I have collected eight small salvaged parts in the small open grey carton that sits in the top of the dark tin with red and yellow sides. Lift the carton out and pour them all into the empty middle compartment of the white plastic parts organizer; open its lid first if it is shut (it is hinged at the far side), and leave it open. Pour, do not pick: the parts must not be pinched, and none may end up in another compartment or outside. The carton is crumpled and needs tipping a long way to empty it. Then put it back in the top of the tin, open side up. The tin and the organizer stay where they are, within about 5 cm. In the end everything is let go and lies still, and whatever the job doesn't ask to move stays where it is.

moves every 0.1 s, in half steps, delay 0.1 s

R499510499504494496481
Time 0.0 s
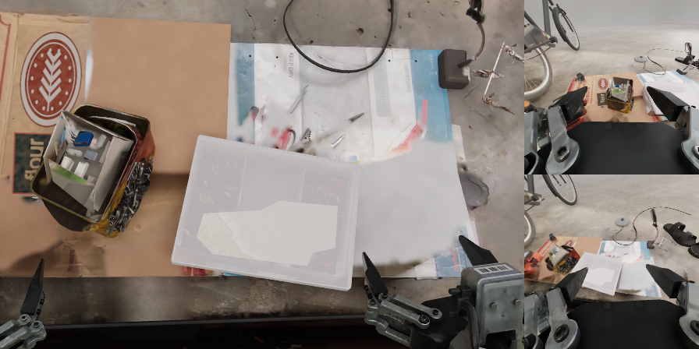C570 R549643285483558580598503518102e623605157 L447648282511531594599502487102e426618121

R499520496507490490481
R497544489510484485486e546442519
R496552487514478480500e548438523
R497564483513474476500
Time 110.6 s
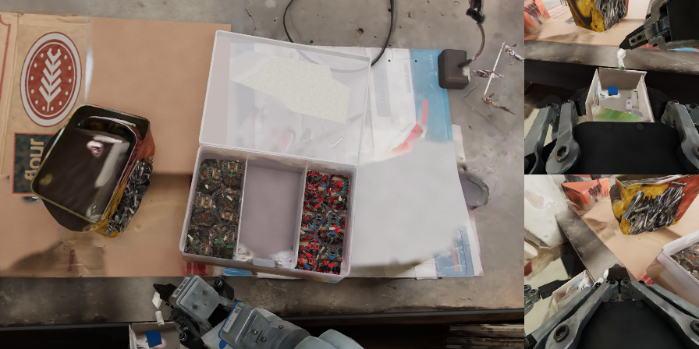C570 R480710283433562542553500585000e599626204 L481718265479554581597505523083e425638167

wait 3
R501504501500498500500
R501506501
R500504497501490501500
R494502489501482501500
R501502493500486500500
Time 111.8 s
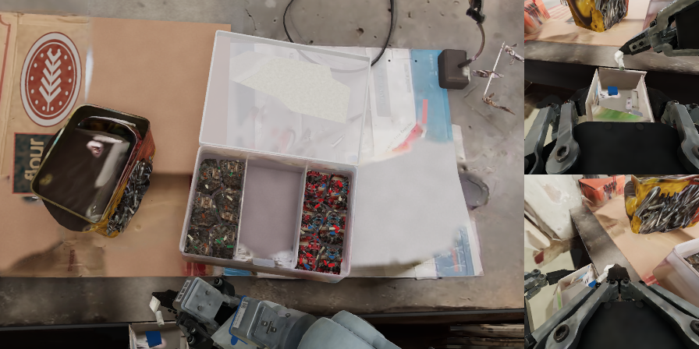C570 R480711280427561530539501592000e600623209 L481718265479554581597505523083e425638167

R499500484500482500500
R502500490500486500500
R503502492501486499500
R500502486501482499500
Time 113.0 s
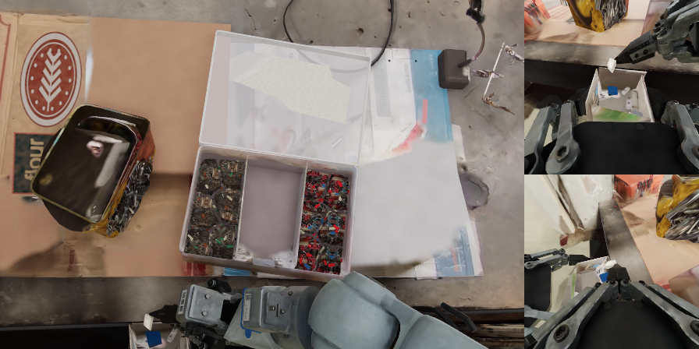C570 R479711273421561508510500600000e599619217 L481718265479554581597505523083e425638167

R499502484500484500500
R497498491500488500500
R501502493500490500500
R500500492500490500500
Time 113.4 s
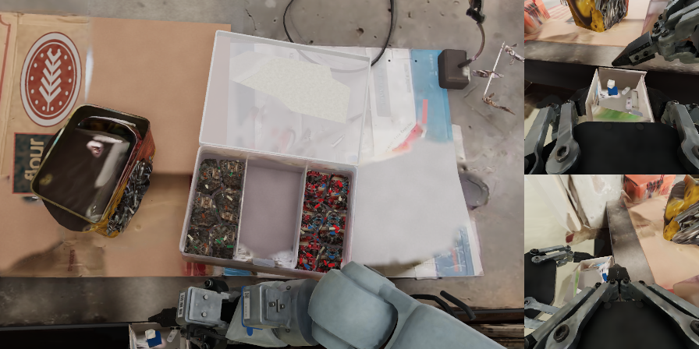C570 R479711270421561500501501600000e598619220 L481718265479554581597505523083e425638167

R500500497500494500500
R499500499
hold
hold
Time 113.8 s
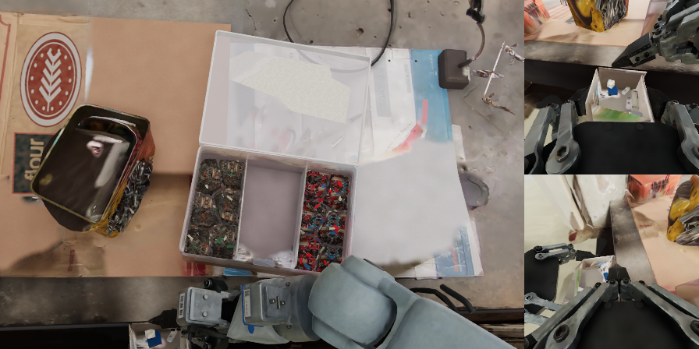C570 R479711270421561499499501600000e598618221 L481718265479554581597505523083e425638167

hold
hold
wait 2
R513484499 L499496499
R525468500 L499492499
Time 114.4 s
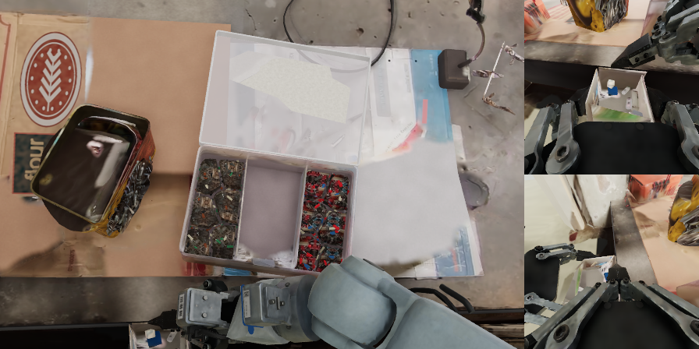C570 R479710269421561498498501600000e600617220 L481718265479554581597505523083e425638167

R538450505 L497488497
R540438506 L497486494
R535442505 L497488494
R535444505 L497488494
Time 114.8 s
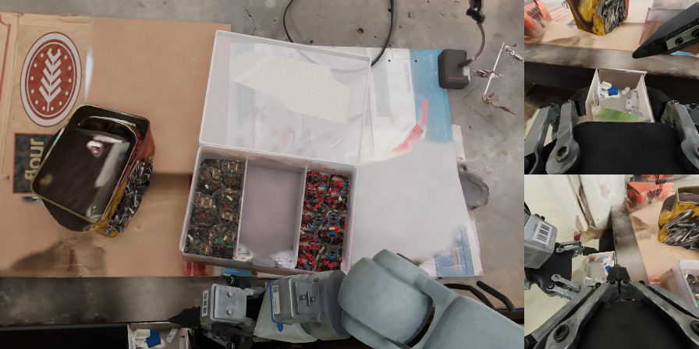C570 R488701270421562498498501600000e608612218 L481715265479554581597504523082e424637166

R540440503 L496486493
R541444508501502499500 L497486494
R544450510501506499500 L497484494
R548450515500508500500 L497478494500502500500
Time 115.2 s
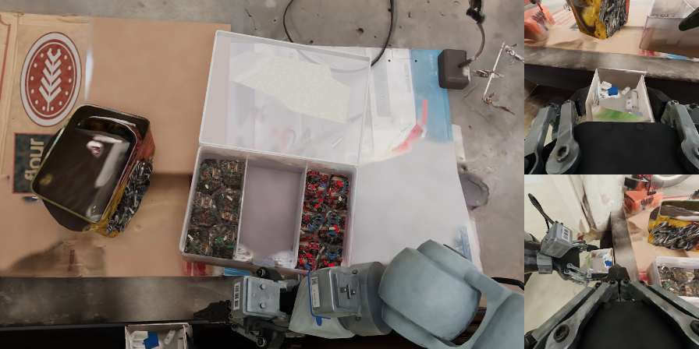C570 R496691271422562499500501600000e616605216 L481713264478554581597505523082e422636165

R554456518500510497500 L497478494
R554460520500512497500 L499474496
R556462523500514497500 L500472497e496494479
R559468526499516496500 L499470499501502501500e496494476
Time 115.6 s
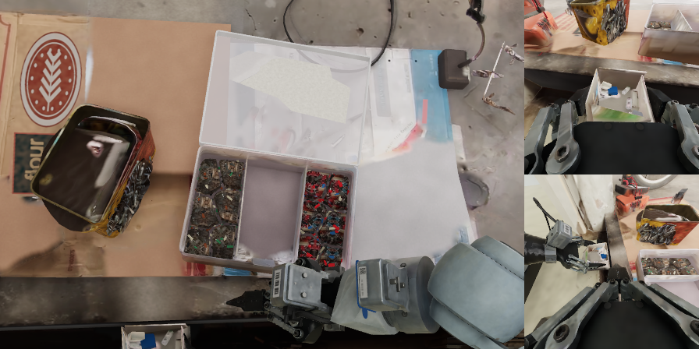C570 R508683275423564506508501600000e623599211 L480707264479554581597505522082e420636164

R559468523499516496500 L497470497
R559466523500516497500 L497470500
R561468525500516497500 L496470501
R559470523499516496500 L499470504503502500500
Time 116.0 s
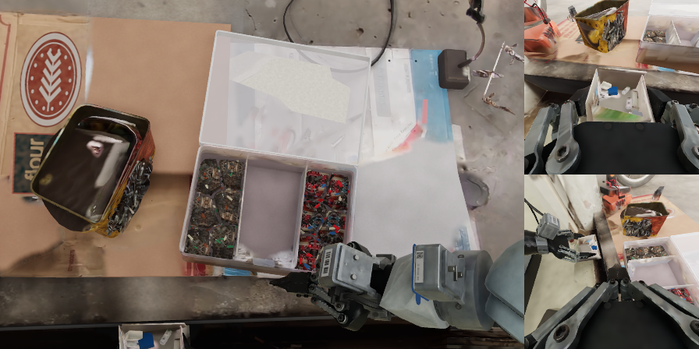C570 R520677280426566514520501598000e630592206 L480702264479554582598505521082e419635161

R562470523499516496500 L499470507e496494482
R561468525500516494500 L499472507503502500500e499494479
R561468525500516494500 L498474510504502499500
R559466523499516496500 L501474516506504500500
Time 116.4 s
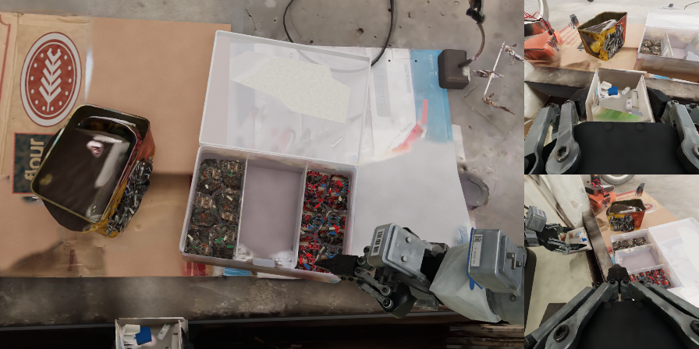C570 R533672285431569521530501595000e634585201 L480696265481552583598504520082e418634160

R562468526499516496500 L500474517507504501500
R562468526499516496500 L504474521507504501500
R562468526501516496500 L504478521506504500500e504502496
R561468528501516496500 L504478524508504500500e504502496
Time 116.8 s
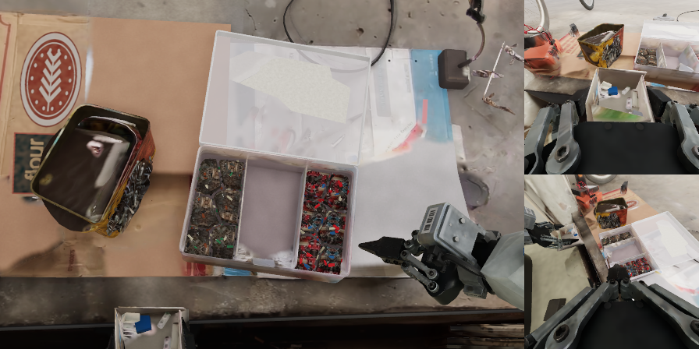C570 R545666290435571528541501591000e637578197 L481691269483548586598504517082e417634160

R558470525499514496500 L500482520507502501500
R551472520499512496500 L503486517506502500500
R545474520500512497500 L503486517
R535480516500510497500 L500488514504502501500
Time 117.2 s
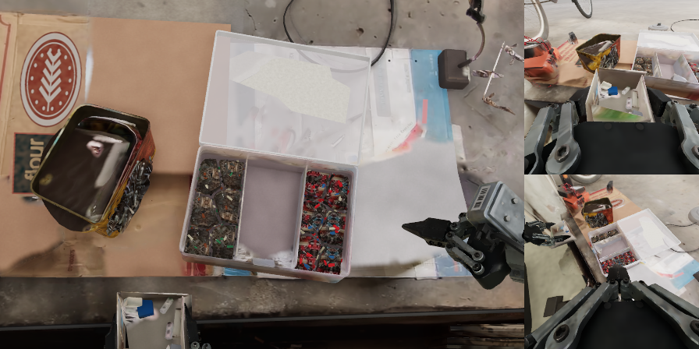C570 R556661294440573533549501587000e639573194 L481688273484545588599504516082e418634160

R527484513500506497500 L501490513
R521486510501506499500 L501492510
R520488509 L501494507503502500500
R517492506499504499500 L501494507
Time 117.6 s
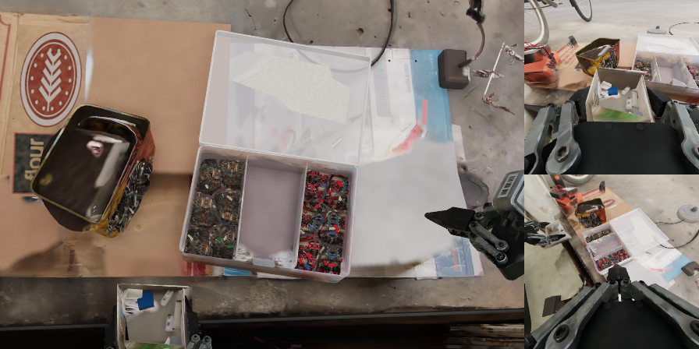C570 R561658296442573536553500585000e640571192 L481686275484543589599504515082e418634161

R513492507 L500496506
R514490509501504499500 L500496506
R517490509501506499500 L500496506503502500500
R513492504 L500494506
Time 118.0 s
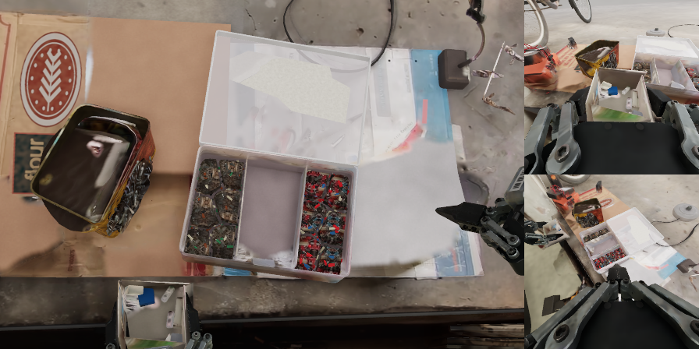C570 R563657297444574537555500584000e640570192 L482686275485542589599503515082e417634162

R506496500 L500498503
hold
hold
hold
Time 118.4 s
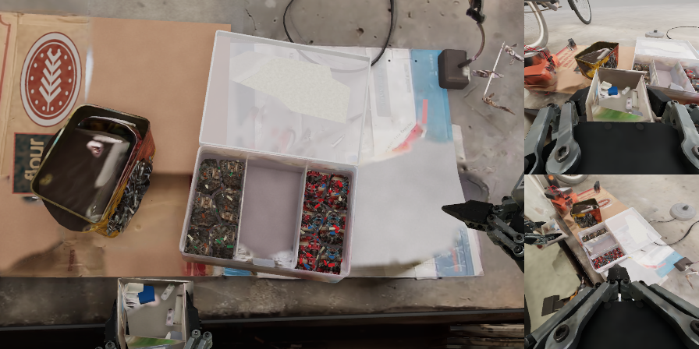C570 R564657297444574537555500583000e641569191 L482685276485542590599503515082e418634162

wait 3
L504494510503502503500e504502501
L518478533511508506500e514506503
L535458564518516510500e525512506
L546448584522522517500e535516510
L554444595524526524500e545518515
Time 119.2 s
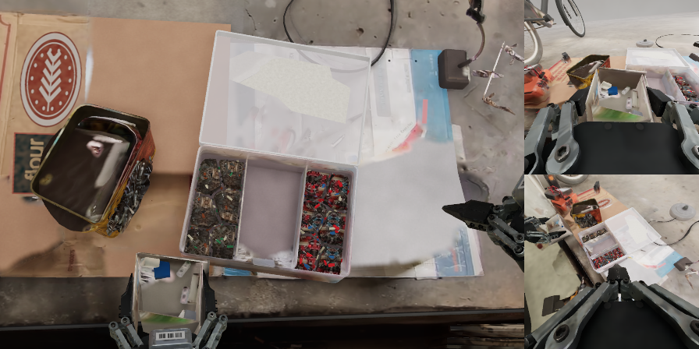C570 R564657297444574537555500583000e641569191 L490677287494529595599510503082e422636163

L558454594521530530500e549518516
L554470590515528536500e554516518
L544492580509524538500e556516518
L536510568504522538500e555514519
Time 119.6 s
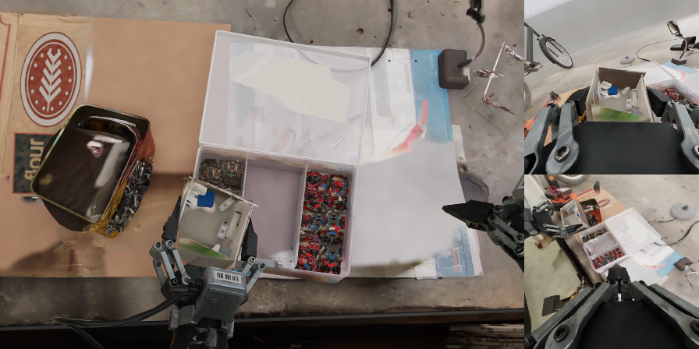C570 R564657297444574537555500583000e641569191 L503669305510518598592535484082e433639167

L522528557497518537500e549510516
L511536545494512531500e542508515
L504534533494508523500e532506513
L498526518494504514500e518502507
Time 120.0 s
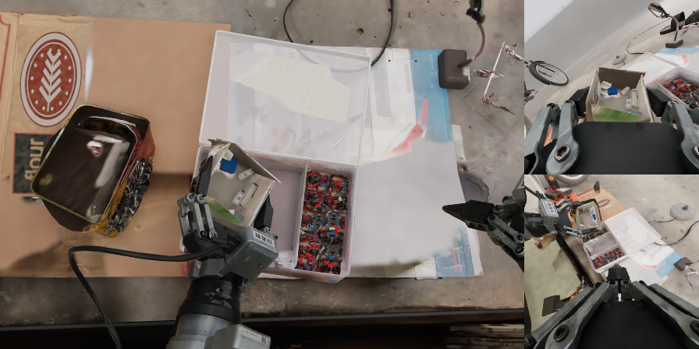C570 R564657297444574537555500583000e641569191 L508675314517523596580554473082e441641169

L494512508e508500503
L496500504
hold
hold
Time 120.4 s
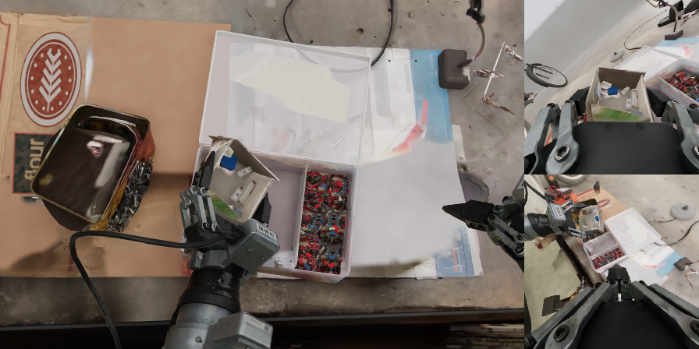C570 R564657297444574537555500583000e641569191 L507677315516525595578556472082e443641170

hold
hold
hold
hold
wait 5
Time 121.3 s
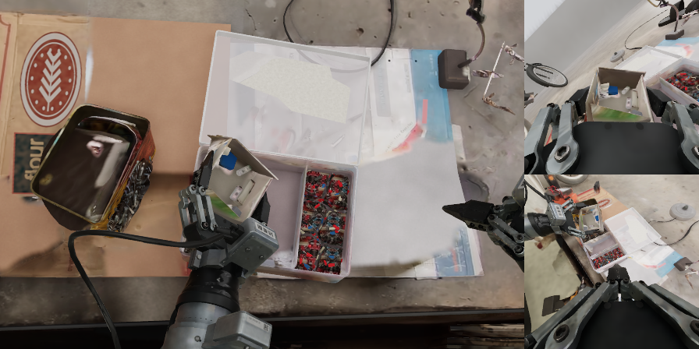C570 R564657297444574537555500583000e641569191 L507676315516525595578556472082e443641170

hold
hold
L501502504501502507500
L500502508504504516500
L503502511507506527500e463498545
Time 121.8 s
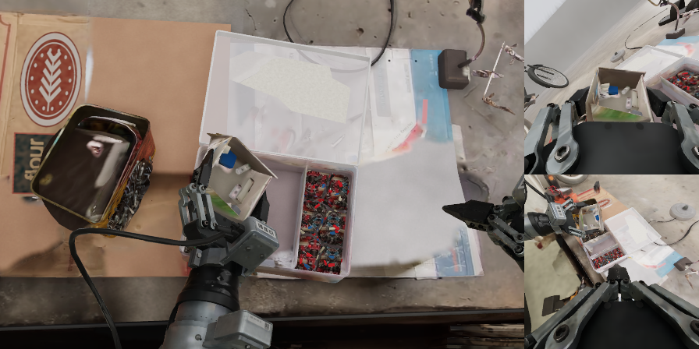C570 R564657297444574537555500583000e641569191 L507676316516524596575560472082e441641173

L504506513508508534500e456496555
L511502511508512537500
L514504506508510537500
L514506500508510537500
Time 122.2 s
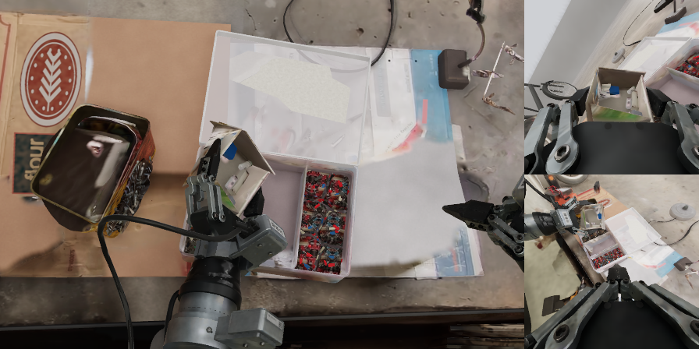C570 R564657297444574537555500583000e641569191 L508676318515523596556578473082e435641181

L516508499508510537500
L513508499507510538500
L516506499505510537500e483492537
L517504497507510538500
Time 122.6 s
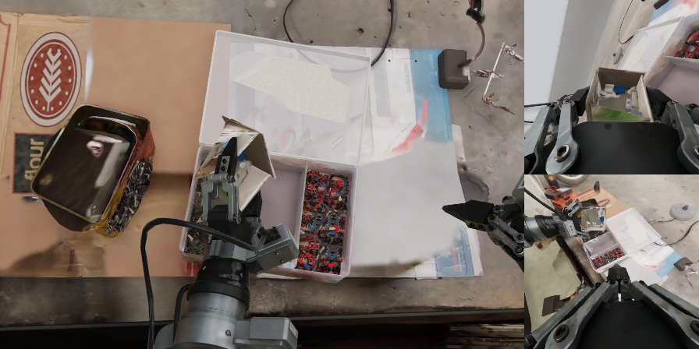C570 R564657297444574537555500583000e641569191 L510677318516522596531591474082e432639187

L517504497508510537500
L517506497508510537500
L514506497507510538500e503498514
L514504497508510537500e510502502
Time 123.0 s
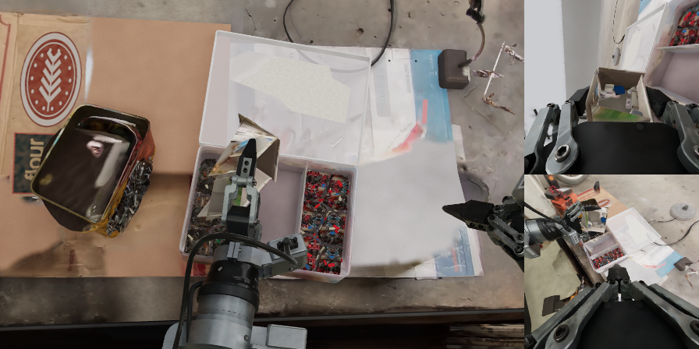C570 R564657297444574537555500583000e641569191 L513677318517520596503598479082e430638193

L511508497508506534500
L511512494507506533500
L514508495507508533500
L511506494507506533500e519506487
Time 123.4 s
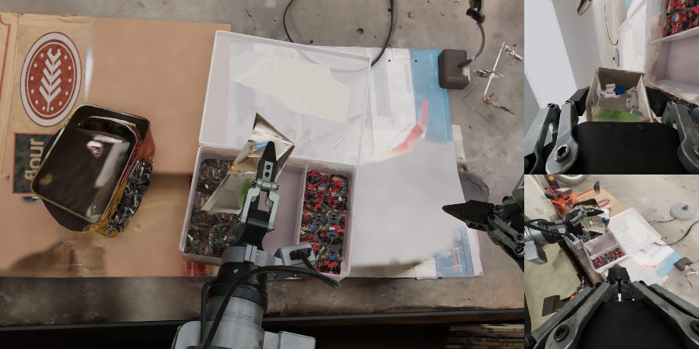C570 R564657297444574537555500583000e641569191 L516677318517518597478597486082e433639193

L511510494505506531500e519506487
L513510493505506528500
L509508494507504530500
L511504494508506531500e511502497
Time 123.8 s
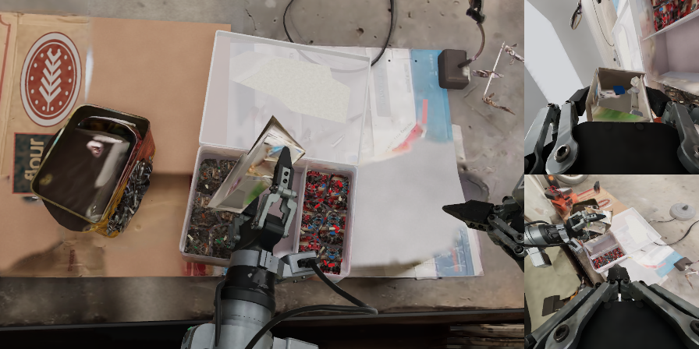C570 R564657297444574537555500583000e641569191 L518677317517517597457590492082e435639192

L514504495507506530500e516504490
L510508493507504530500
L510506493507504530500
L513502493508506531500e514504489
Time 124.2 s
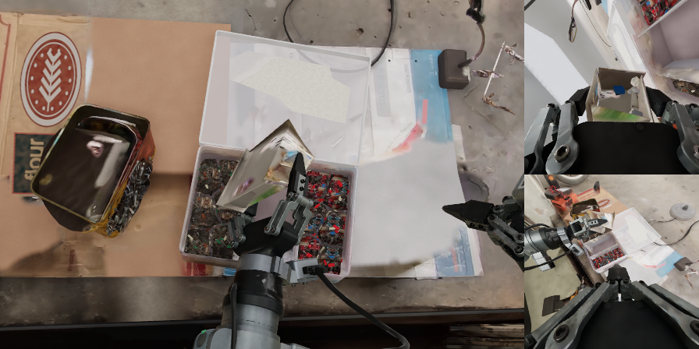C570 R564657297444574537555500583000e641569191 L520677316517515597438579498082e437640192

L513498493508506531500e519506482
L507508490507502530500
L509504492508504531500
L516500493508504531500
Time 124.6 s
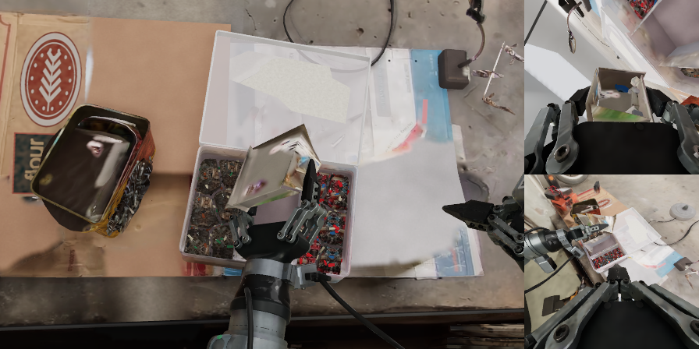C570 R564657297444574537555500583000e641569191 L522676315517512598422562506082e439640192

L514498495510504533500e511502500
L516498493510504533500e510502499
L509502492510504533500
L511502492509504535500
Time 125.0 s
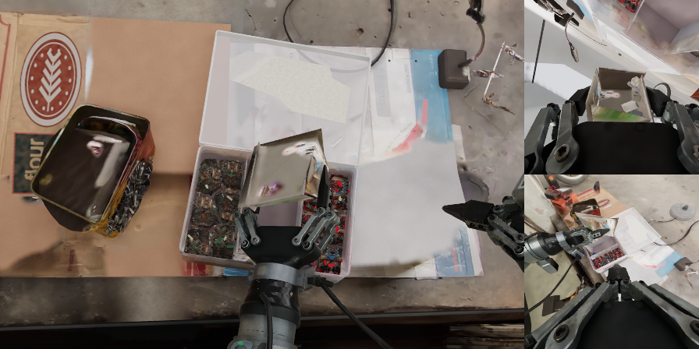C570 R564657297444574537555500583000e641569191 L525674314517509598410542512082e440640193

L511500494511504537500
L511498494511504537500
L510498493511504537500e488488545
L509500494510502530500e485484554
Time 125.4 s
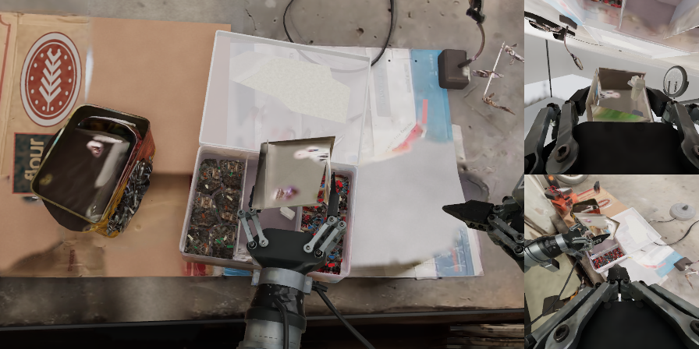C570 R564657297444574537555500583000e641569191 L526673313517506598403516516082e439639197

L509500497507504524500
L506502497504502513500
Le497496511
L500504497e497496508
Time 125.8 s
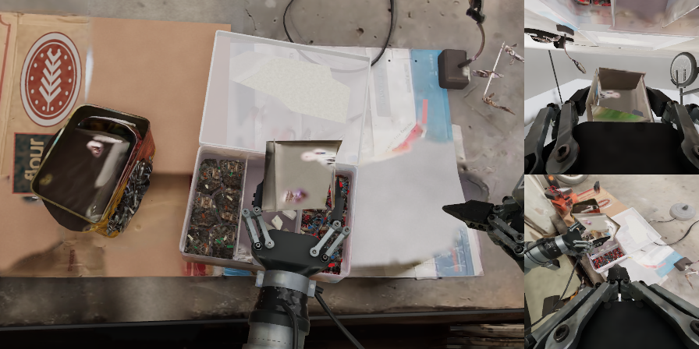C570 R564657297444574537555500583000e641569191 L527673313517504598402506517082e438637203

hold
L499506499
L497506500
L499504499
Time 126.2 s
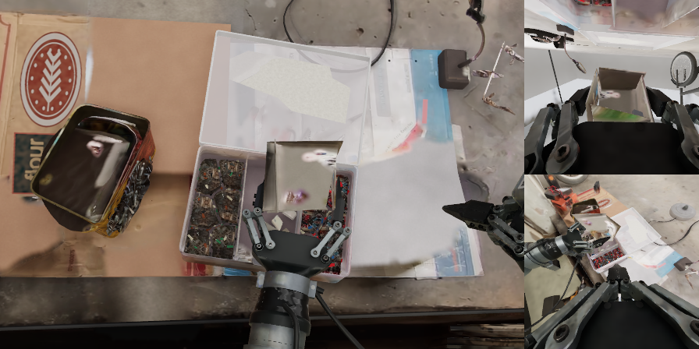C570 R564657297444574537555500583000e641569191 L527673313518504598402505517082e438637204

hold
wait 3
L499510501493498504500
L497518503487496507500
L497520503484494510500e498490530
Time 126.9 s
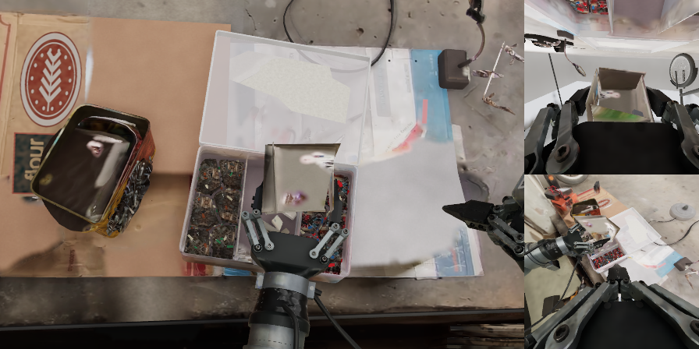C570 R564657297444574537555500583000e641569191 L527676313516509598401503516082e438636205

L499520504483494508500e501488535
L506510506489498508500
L501510504486496508500
L501512501482494510500
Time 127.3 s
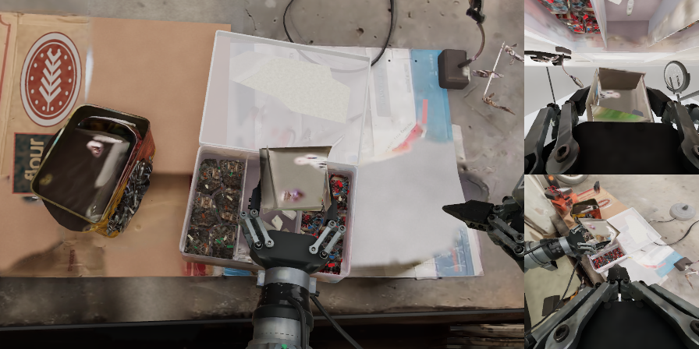C570 R564657297444574537555500583000e641569191 L525682313511522597401497512082e438635208

L503502503486496508500
L500500503482496510500e504490524
L496504501476494512500e507488530
L503488503476496512500
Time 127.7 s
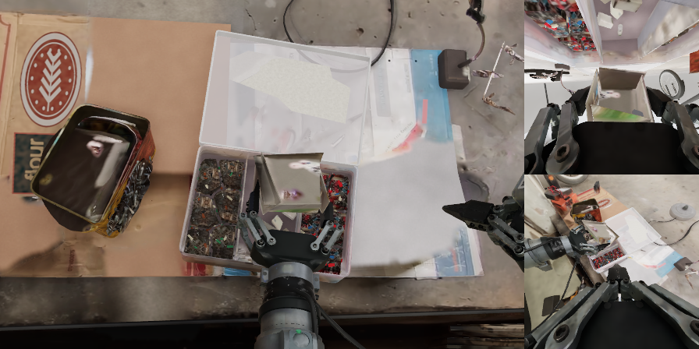C570 R564657297444574537555500583000e641569191 L524684313504538593401490508082e440634211

L503488500474496511500
L503486503480498508500
L503486503486498505500
L503492503494498503500
